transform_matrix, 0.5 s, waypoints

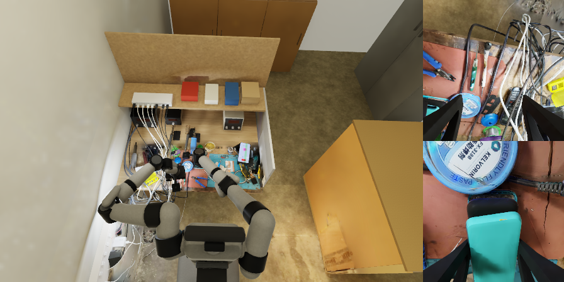R 519 85 34, -1 0 -100, 100 -1 -1, 46. L 368 210 135, -1 -1 -100, -20 98 -1, 60. Camera -110 21 1369, 51 0 -86, 5 -100 3
right matrix: 0.010 1.000 -0.007 0.519 1.000 -0.010 -0.001 0.085 -0.001 -0.007 -1.000 0.034; gripper: 0.046
left matrix: -0.979 -0.203 -0.007 0.368 -0.203 0.979 -0.010 0.210 0.009 -0.009 -1.000 0.135; gripper: 0.060

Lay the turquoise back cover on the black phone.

right matrix: 0.003 1.000 -0.002 0.519 1.000 -0.003 0.004 0.087 0.004 -0.002 -1.000 0.033; gripper: 0.036
left matrix: -0.979 -0.204 -0.006 0.368 -0.204 0.979 -0.010 0.209 0.008 -0.009 -1.000 0.135
